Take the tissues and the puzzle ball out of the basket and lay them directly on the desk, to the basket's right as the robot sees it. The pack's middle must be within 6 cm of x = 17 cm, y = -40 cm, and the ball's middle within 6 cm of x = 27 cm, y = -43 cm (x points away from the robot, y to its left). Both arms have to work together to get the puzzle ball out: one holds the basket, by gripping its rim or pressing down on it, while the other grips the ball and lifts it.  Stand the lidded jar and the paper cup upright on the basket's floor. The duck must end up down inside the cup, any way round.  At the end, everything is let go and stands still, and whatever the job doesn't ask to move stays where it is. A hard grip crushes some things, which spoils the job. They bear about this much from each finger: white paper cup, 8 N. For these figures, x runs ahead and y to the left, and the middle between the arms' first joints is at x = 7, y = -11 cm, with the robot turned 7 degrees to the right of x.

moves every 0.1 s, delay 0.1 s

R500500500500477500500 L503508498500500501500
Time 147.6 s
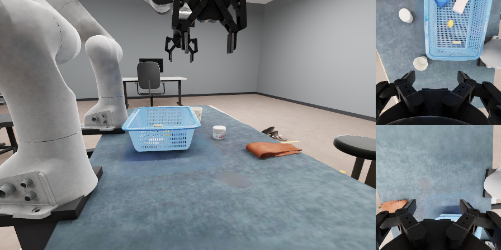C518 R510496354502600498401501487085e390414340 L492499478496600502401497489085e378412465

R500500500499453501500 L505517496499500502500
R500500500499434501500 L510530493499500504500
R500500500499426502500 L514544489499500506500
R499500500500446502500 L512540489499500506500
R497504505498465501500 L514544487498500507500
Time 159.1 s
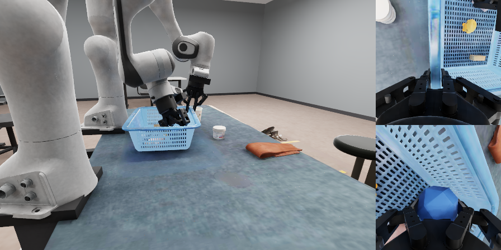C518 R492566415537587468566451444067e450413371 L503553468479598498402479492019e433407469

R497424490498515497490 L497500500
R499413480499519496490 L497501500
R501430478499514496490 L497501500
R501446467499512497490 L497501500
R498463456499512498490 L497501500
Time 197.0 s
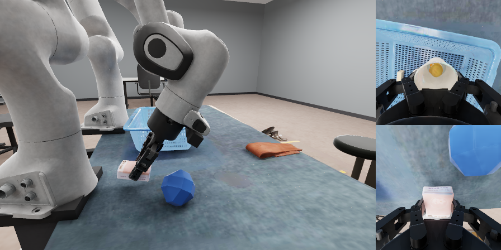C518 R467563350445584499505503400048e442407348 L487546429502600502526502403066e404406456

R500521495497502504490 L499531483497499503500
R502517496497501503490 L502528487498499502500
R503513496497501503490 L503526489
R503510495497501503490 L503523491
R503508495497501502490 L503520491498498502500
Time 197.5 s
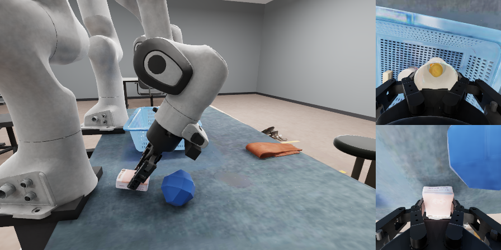C518 R466568350444583500504502400048e450409346 L485555426501600502525501403066e417405456

R502507495497500502490 L504516492498498502500
R502506495497500502490 L504512492
R501506495497500502490 L505511492
R501506496498501502490 L506511491
R501505498 L506511491
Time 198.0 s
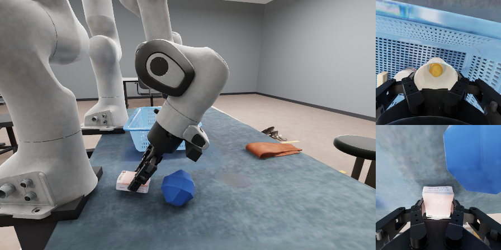C518 R467568349444583498504500400048e452409346 L485559426501600502526502403066e425406458

R501503499 L506510491497499501500
L506508492497499502500
L507505493497499502500
L507504494
R500498500 L508502493
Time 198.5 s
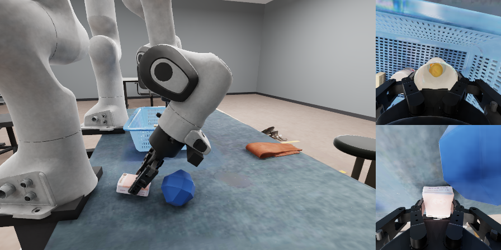C518 R467570349442582498503500400048e455410345 L484561426501600502526501403066e429407459

R500498500 L508502493
R500498500 L507502494
R499498500 L504503495
R499498500 L502502497
R499498500
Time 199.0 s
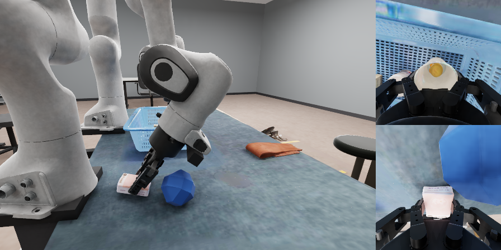C518 R467570349442582498503500400048e455410345 L487562424500600499526499403066e431407459

R499498500
R499498500 L498499501
R499498500 L498499501
R499498500 L498499501
R499498500 L498499502
R498498500 L498499502
R498499500 L498499502
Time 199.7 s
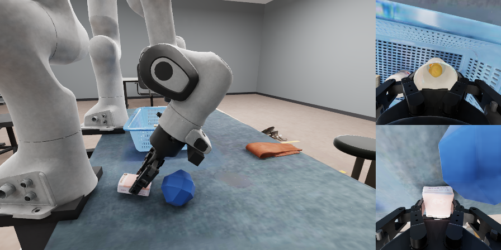C518 R468570349443582498503500400048e454410345 L487562423499600499526499404066e433408460

R497499500 L498499502
R498500500 L498499502
R498500501 L498499502
L498499502
L498499501
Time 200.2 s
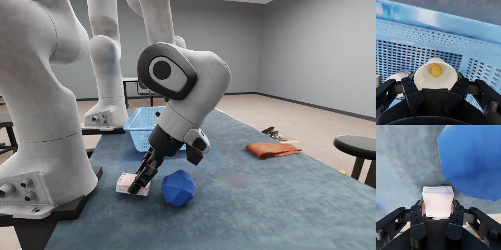C518 R467569349443582498503500400048e454410345 L487562424499600499526499404066e433408460

L498499501
L499499501
L499499501
L500498501
L500498501
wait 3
L502499500
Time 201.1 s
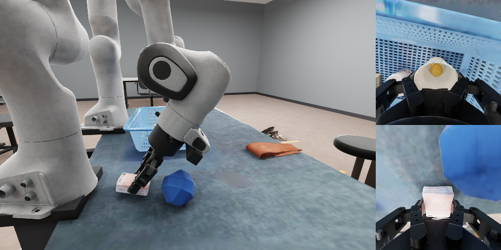C518 R467569349443582498503500400048e454410345 L486562424499600500526500403066e432407460

L502499499
hold
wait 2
R501500500500500500524 L501500500500499500515
R501500500500500500524 L501500500500499500515
R501500500500500500524 L501500500500500500515
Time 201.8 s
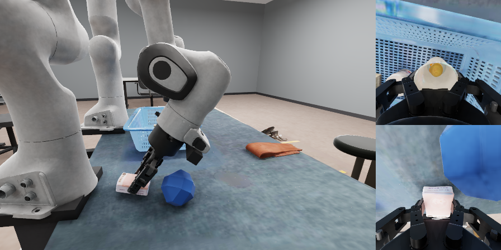C518 R467569349443582498503500400056e454410345 L486562424500600500527500404079e432407459

R501500500500500500516
hold
hold
hold
hold
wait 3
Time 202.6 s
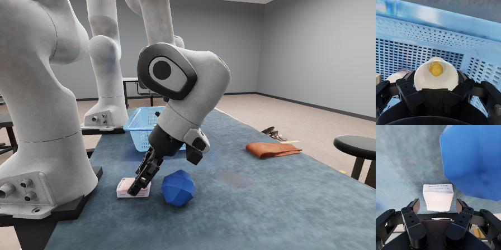C518 R467569349443582498503500400072e454410345 L486562424500600500527500404082e431407459

hold
R505494500 L500493499
R509488500 L500485499
R515478501 L500474500
R519470501 L499464500
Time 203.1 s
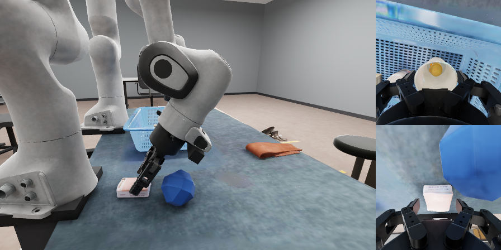C518 R469568348444583498503499400072e451409346 L487560424499600499527499404082e427407458

R521465502 L498459500
R521464503 L498458501
R517468503 L498462502
R514472504 L498467502
R507481504502500502500 L498480502
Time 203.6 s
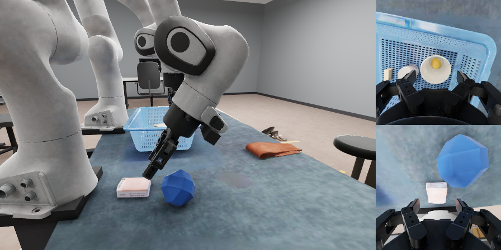C518 R477557348445583496503497400072e443407347 L487546424500600501526501404082e409405456

R502489503503500503500 L497490501
R498495503503500503500 L496498500
R496498503503500503500 L496502499
R496498503503500503500 L495504499498500502500
R497498503503500503500 L496503499
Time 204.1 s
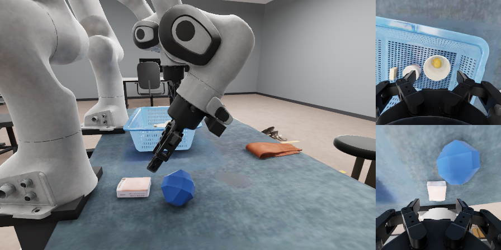C518 R478554349444583496503498400072e441406347 L487542424501600502526501404082e402406456

R498499502502500502500 L496503500
L497503500
L498503501
L499502501
L499502501
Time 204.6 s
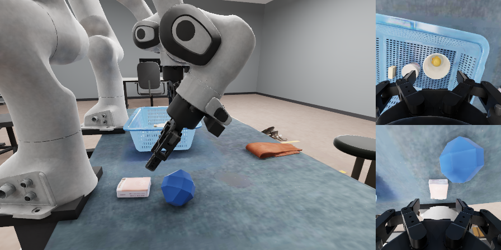C518 R478554349443582498503499400072e441406347 L486543424500600500526500404082e402406456

hold
hold
hold
hold
hold
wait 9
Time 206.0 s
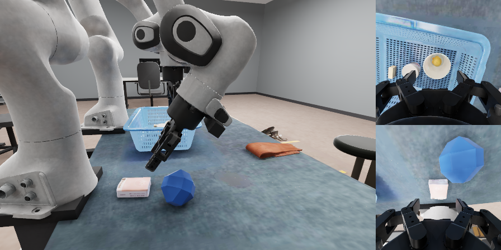C518 R478554349443582498503500400072e441407347 L486543424500600500526500403082e402406456

done
